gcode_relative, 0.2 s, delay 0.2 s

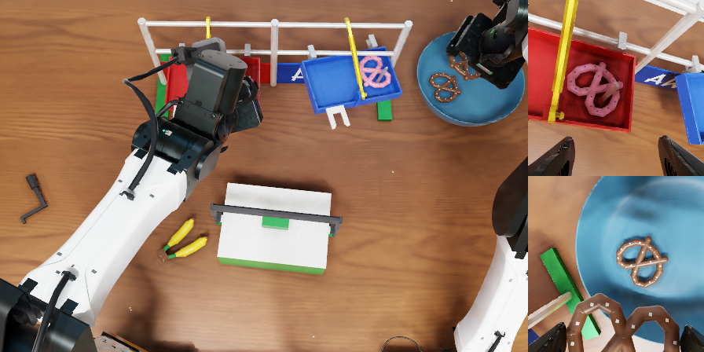R 506 -306 142, 32 8 -94, -49 -83 -24, 66. L 408 87 201, 70 -15 -70, 11 -94 31, 51. Camera 28 32 901, 33 1 -94, 1 -100 -1

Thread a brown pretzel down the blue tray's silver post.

T1 G91 G1 X-2.2 Y1.1 Z6.4 A0.6 B0.0 C-2.7 S63.0
T2 G91 G1 X-1.5 Y-14.0 Z-6.2 A2.2 B0.4 C1.3 S51.4
